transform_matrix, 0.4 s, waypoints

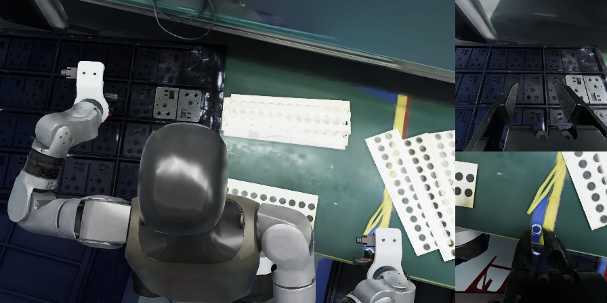R -1 -342 24, 50 0 -86, -1 -100 -1, 16. L 314 215 99, 71 -3 -70, -4 -100 0, 57. Camera -133 -55 1151, 29 1 -96, 4 -100 0
right matrix: 0.863 -0.011 0.504 -0.001 -0.014 -1.000 0.002 -0.342 0.504 -0.009 -0.863 0.024; gripper: 0.016
left matrix: 0.699 -0.038 0.714 0.314 -0.027 -0.999 -0.027 0.215 0.715 0.000 -0.699 0.099; gripper: 0.057

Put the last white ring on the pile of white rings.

right matrix: 0.864 -0.003 0.504 -0.002 -0.007 -1.000 0.006 -0.343 0.504 -0.008 -0.864 0.027; gripper: 0.009
left matrix: 0.699 -0.039 0.714 0.314 -0.026 -0.999 -0.029 0.215 0.715 0.001 -0.700 0.099
